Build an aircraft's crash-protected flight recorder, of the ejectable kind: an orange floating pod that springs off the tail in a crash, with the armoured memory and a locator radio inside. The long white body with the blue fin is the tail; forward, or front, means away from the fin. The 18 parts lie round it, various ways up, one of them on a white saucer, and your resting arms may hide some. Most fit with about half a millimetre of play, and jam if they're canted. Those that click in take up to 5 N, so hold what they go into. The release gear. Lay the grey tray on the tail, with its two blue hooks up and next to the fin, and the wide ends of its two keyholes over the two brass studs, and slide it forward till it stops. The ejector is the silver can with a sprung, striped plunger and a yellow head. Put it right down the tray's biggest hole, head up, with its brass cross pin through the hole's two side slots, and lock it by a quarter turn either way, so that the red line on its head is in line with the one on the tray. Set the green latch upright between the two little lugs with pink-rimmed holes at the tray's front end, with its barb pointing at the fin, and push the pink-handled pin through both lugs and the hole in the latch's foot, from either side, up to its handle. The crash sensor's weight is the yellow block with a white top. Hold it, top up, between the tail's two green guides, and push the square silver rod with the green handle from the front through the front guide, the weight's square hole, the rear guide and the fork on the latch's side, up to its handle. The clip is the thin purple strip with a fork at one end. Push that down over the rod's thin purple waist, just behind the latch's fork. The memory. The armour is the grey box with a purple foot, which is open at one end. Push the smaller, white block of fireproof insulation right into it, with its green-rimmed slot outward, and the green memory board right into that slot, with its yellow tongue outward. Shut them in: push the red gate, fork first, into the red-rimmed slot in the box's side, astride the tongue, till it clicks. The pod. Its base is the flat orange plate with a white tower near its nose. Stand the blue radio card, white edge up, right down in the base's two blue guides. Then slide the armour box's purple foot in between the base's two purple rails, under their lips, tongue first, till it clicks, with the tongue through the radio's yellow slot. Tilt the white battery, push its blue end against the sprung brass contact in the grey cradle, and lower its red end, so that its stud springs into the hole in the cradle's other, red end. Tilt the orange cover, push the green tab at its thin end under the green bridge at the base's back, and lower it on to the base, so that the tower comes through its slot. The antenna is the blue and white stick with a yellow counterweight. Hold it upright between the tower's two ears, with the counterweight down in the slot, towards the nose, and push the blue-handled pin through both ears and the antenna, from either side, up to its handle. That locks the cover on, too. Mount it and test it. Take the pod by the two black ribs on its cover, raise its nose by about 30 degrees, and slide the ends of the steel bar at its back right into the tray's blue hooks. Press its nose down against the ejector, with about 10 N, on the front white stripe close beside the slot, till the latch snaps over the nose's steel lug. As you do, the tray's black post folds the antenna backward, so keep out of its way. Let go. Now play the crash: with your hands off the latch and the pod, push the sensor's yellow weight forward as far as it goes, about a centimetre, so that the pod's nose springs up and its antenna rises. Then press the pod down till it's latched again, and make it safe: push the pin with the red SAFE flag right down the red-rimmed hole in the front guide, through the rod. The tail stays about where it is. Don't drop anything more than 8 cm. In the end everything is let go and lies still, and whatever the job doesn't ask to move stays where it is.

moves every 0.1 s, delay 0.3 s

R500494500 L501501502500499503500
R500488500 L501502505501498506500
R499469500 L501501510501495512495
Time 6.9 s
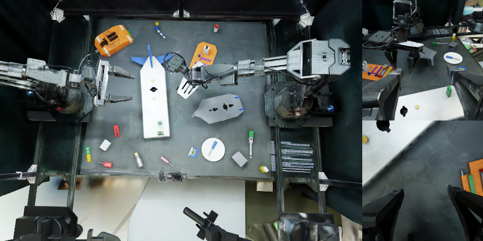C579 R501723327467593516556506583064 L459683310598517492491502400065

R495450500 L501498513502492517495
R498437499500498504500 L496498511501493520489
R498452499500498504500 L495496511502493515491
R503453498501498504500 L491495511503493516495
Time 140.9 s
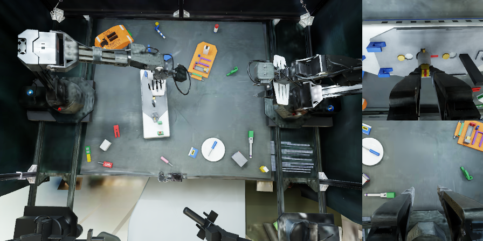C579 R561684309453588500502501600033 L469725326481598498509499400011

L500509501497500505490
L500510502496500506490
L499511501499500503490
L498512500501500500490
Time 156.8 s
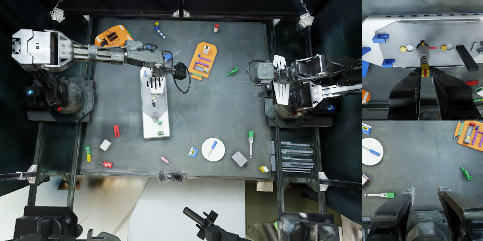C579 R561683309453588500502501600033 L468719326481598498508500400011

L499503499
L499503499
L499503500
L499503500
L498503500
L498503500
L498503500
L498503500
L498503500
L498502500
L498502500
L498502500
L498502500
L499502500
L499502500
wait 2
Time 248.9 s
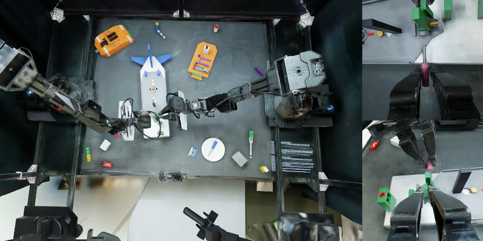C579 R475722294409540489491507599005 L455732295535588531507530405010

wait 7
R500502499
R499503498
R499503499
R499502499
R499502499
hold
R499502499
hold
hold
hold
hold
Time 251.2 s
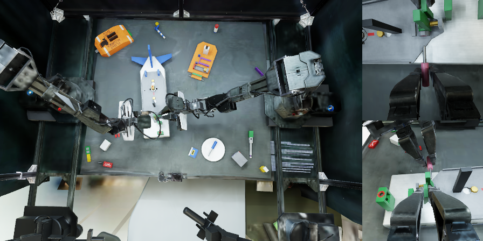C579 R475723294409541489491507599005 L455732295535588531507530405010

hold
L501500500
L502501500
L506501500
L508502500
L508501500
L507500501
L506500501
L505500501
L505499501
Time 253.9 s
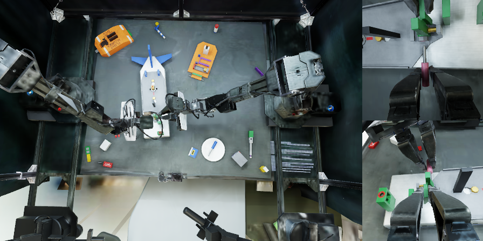C579 R475723294409541489491507599005 L457732295535588531507531405010

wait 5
L502500500
L503500500
L505500500
L505500500
L505500500
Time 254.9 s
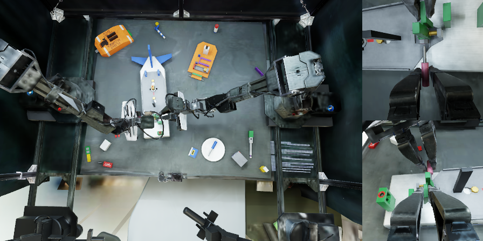C579 R475723294409541489491507599005 L458732295535588531507531405010

L505500500
L505500499
L505500500
L505500500
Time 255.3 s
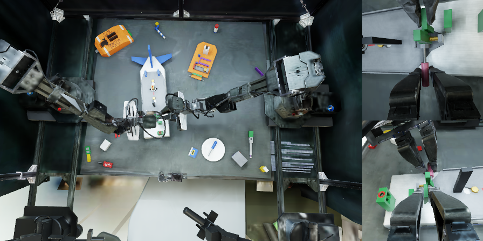C579 R475723294409541489491507599005 L460732295535588531507531405010

L506500499
L505500499
L508497500499500499490
L511495500499500498490
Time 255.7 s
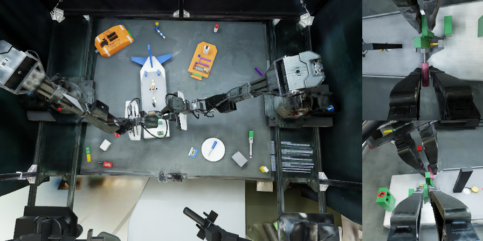C579 R475723294409541489491507599005 L461732295535588531507531405010

L510495500
L512495500
L513496500
L511498500
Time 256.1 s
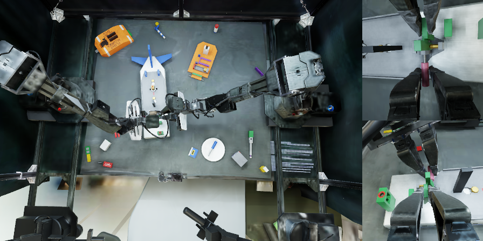C579 R475723294409541489491507599005 L462732295534589531507531405010

L500500500500500500490
L500500500
hold
hold
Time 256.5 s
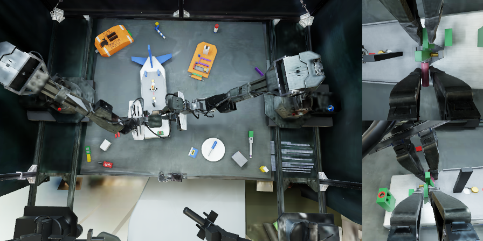C579 R475722294409541489491507599005 L465732296535588531507531405010

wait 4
L501500500
L502499500499500500490
L504499500
L504499500
L505499500499500498490
L506499500
L506499500
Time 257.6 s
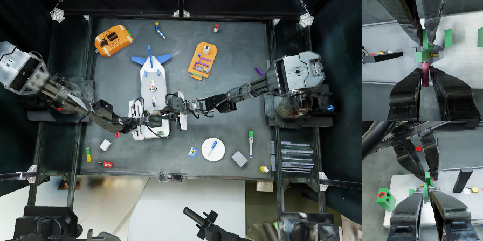C579 R475722294409541489491507599005 L465732296534589531507530405010

L505498500
L502499500500500499490
L500500500500500500490
hold
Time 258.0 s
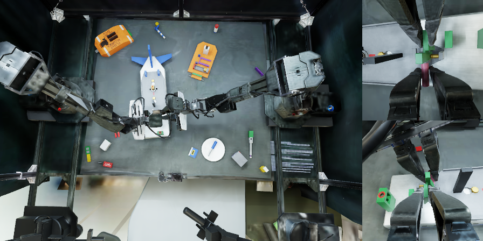C579 R475722294409541489491507599005 L465732296535589530507530405010

hold
hold
hold
R501500500500500500516 L500500500500499500514
R500500501500500500516 L500500499500500500512
R500500501500500500512 L500500499500500500509
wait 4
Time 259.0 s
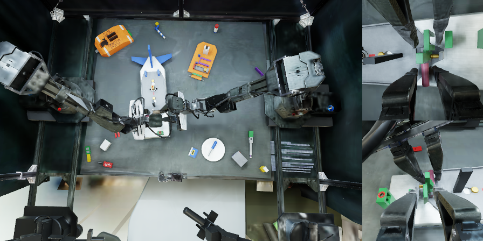C579 R475723294409541489491507599020 L465732296535589530507530405021

R503499500 L500498499
R505498501 L499496498
R513494501 L495488495
R521490502500500499500 L492480493
R533488492504496495500 L485466493497502500500
R540485482508492493500 L479457494495504500500
R550493467514485487500 L471449503492505500500
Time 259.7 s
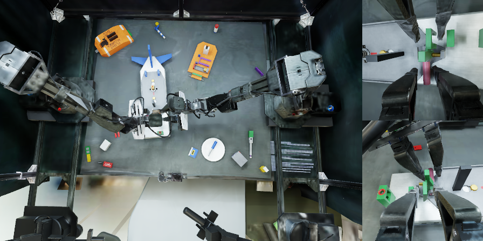C579 R477723294410542489491507599020 L464731296534589531508530405021

R556500459518480482500 L463448510490506501500
R563505458520477479507 L458448516489506500500
R567506462520476479507 L457449521488505499500
R571509469520476479509 L456450523487504497500
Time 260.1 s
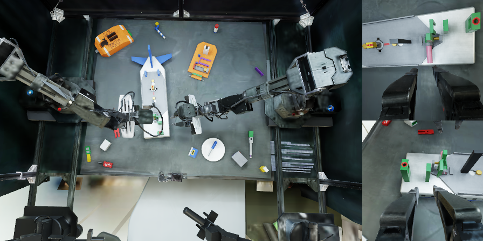C579 R491721286418554484478496598020 L457715295536590523502524403021

R573510476521475480506 L456451525487503496500
R575509483521473481506 L459457525489500495500
R577509489520472481500 L463462524491498494500
R578509496519473481500 L476474515494498495500
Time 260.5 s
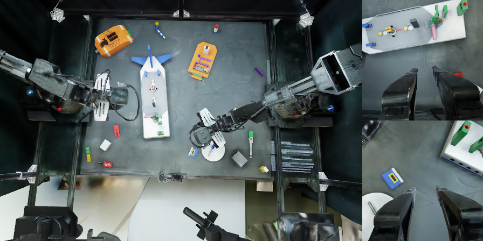C579 R514723273441578478447483583031 L443694303540591507494510401021

R578510501519473481500 L487484509496498497500
R577510509519472481500 L496494501
R576509513519471481500 L500498499
R570508519517473482500 L502499498
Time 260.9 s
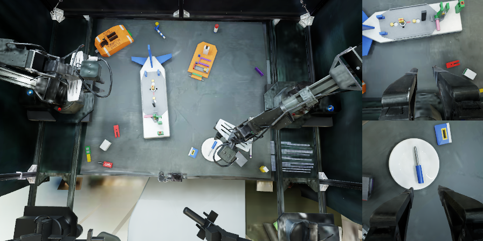C579 R540726268468593484418481554035 L432682311547588500497502400021

R564508521516475483500 L503499498
R545506518511483488500 L502500499
R529505513507490492500 L503500499
R514504508503496496500 L502500498
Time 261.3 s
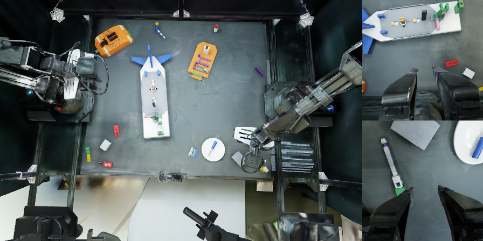C579 R565728272492600499402492518035 L431681312547588499498500400021

R508504505502499497500 L502500498
R506503504 L502500498
R505503503 L502500498
R505503503 L503500498
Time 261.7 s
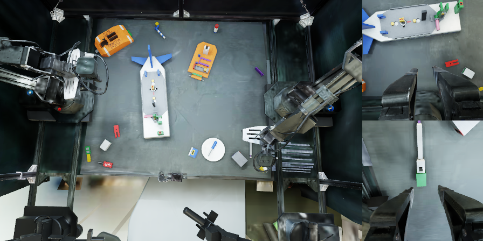C579 R573729275499600506400499506035 L431681312547588499497500400021

R505503503 L503500498
R505503503 L503500498
R505503503 L503500498
R505503503 L503500498
R504502502 L503500498
R503501501 L503500498
R502501501 L502501498
L502500499
L502501499
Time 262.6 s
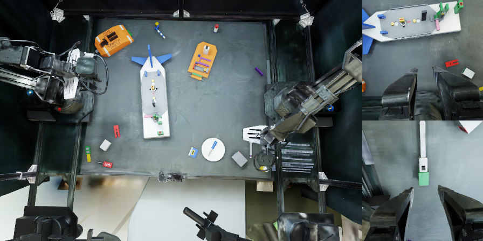C579 R574729276500600506400500506035 L431681312547588499497500400021

L502501499
hold
hold
hold
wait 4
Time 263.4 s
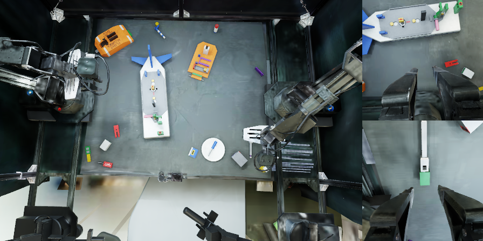C579 R574729276501600506400500506035 L431681311547588499497500400021

R500504500
R500507501
R499514501
R499518501
R499517501
R498514501
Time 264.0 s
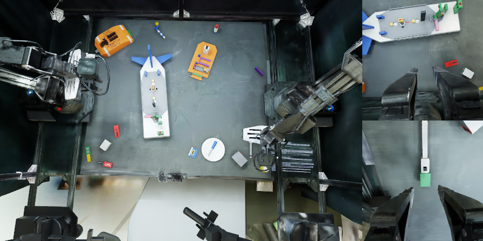C579 R574731276501600506400501505035 L431681311547588498497500400021

R498512501
R499511502
R499510502
R499509502
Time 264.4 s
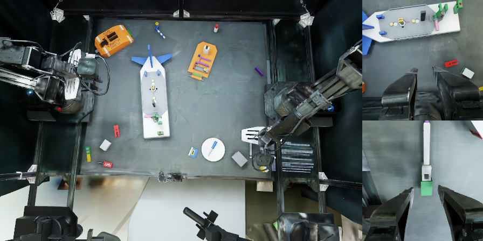C579 R575737276501600506400501505035 L431681311547588498497500400021

R499507502
R499505502
R499506502
R499504502
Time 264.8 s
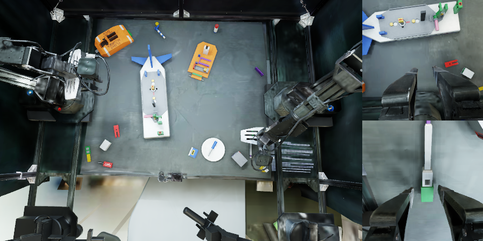C579 R575740276501600506400501504035 L431681311547588498497500400021

R499502502
R499501502
R499500502
R499500502
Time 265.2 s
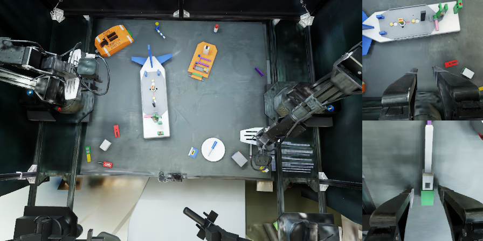C579 R575741276501600506400501503035 L431681311547588498497500400021

R499500503
R499500502
R499500503
R499500502
R499500502
R499500503
R499500503
R498500502
R499500502
R498500502
R499500502
R498500502
R498500502
R499500502
R498500502
R499500502
R499500502
R499500502
R498500502
R498500502
R499500502
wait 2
R499500501500501501465
R499500501500501501465
R499500500500501500480
R499500500500501500483
R499500500500501500483
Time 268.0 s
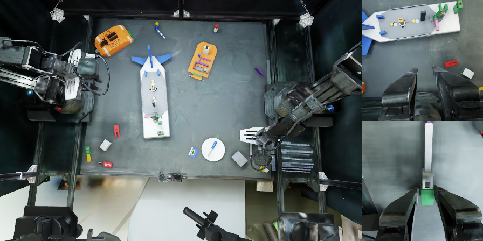C579 R575742276501600507400501504021 L431681311547588499497500400021

R499500500500501500483
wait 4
R499496500
R500493500
R500483501499504501490
R499472500498507502490
R499471501498518503490
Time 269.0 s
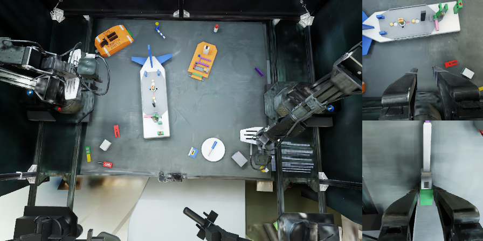C579 R575741277501600507400501504018 L431681311547588499497500400021

R498474502498527503490
R496479502497533503490
R493483503497535503490
R489485502497536503490
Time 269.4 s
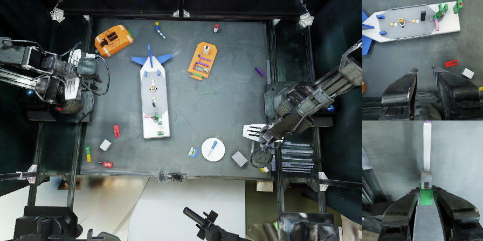C579 R576735279502600508402500520018 L431681311547588499497500400021

R487486502497537503490
R486488502497537503490
R484488502497536503490
R482488503497536503490
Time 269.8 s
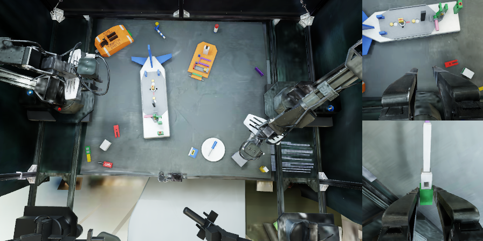C579 R576730281503600506421499561018 L431681311547588499497500400021

R481489503497537503490
R478490503497537503490
R477490504498537503490
R475492505498537502490
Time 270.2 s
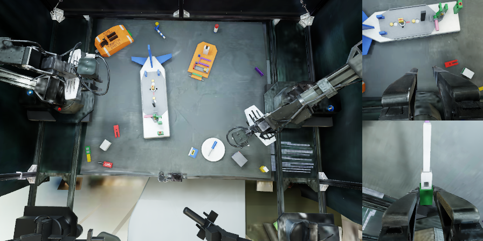C579 R573728283503600504453498588018 L431681311547588499497500400021

R475493506498536502490
R473494506498536502490
R472495507498537502490
R469495507498537502490
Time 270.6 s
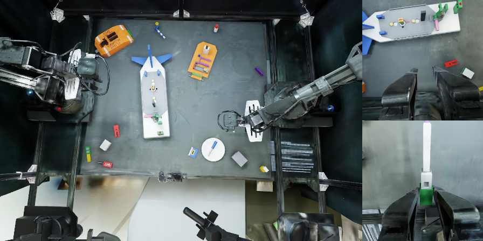C579 R567726285502600501499499600018 L431681311547588499497500400021

R467495508498536502490
R465496509498536502490
R464497510498537502490
R462497511498537503490
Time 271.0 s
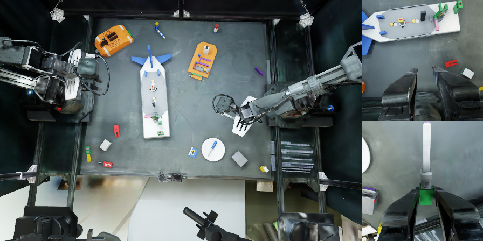C579 R558725288502600499551500586018 L431681311547588499497500400021

R462497512498536502490
R460498514498536502490
R459498515499537502490
R457499516499537502490
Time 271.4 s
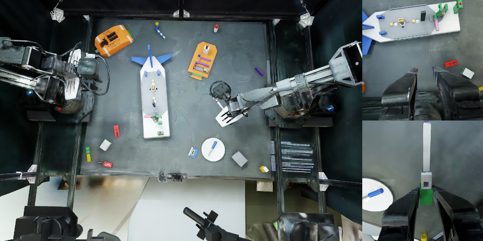C579 R548726292501600497585501553018 L431681311547588499497500400021

R456500516498536502490
R454500517498536503490
R452500518498536503490
R453503517498533502490
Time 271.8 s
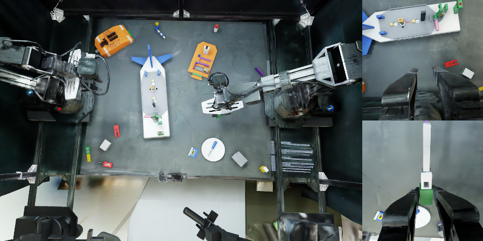C579 R535727298499600496600501507018 L431681311547588499497500400021

R454506516498530502490
R465510511499520502490
R476512507499512503490
R485507503500505503490
